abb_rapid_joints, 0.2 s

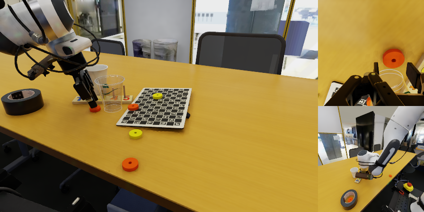R joints 17 12 -6 -139 -37 153 101, 505 71 35, 16 -25 -95, 84 54 0, 48. Camera -6 -369 332, 83 34 -44, 37 -93 -1
MoveAbsJ [17.1,12.0,-6.0,-138.6,-36.5,152.8,100.6], vmax, fine, tool0;
g_MoveTo 48.0;

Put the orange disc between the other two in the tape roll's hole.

MoveAbsJ [16.9,15.3,-6.5,-137.5,-37.1,155.2,101.2], vmax, fine, tool0;
